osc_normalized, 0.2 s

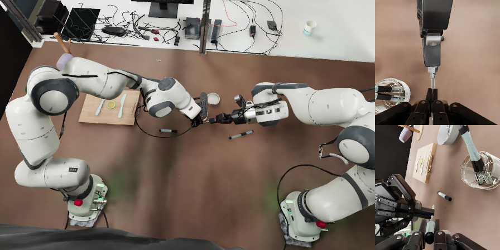R 360 -70 167, -2 89 -45, 23 -43 -87, 14. L 357 -11 150, 1 -45 -89, -100 -1 0, 3. Camera -146 23 1168, 43 3 -90, 8 -100 1

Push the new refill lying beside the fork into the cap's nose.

[0.000, 0.000, 0.000, 0.000, 0.000, 0.000, 0.99, 0.001, -0.031, 0.011, 0.000, 0.000, 0.000, 1.00]
